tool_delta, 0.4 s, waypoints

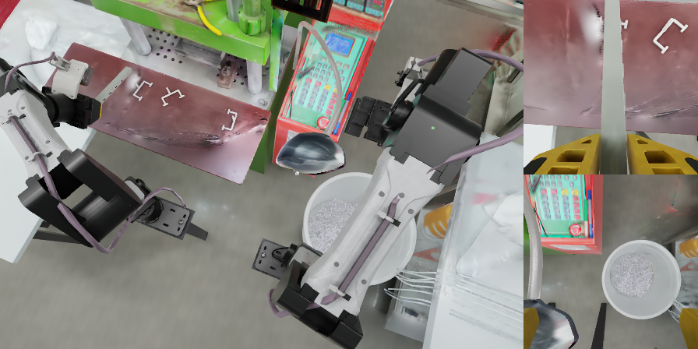R 227 521 232, 18 88 43, 94 -2 -35, 94. L -398 668 355, 15 85 50, 95 1 -30, 15. Camera 827, 0 96 27, 100 0 0

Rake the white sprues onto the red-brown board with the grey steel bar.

R500500500 L499506501497501499485
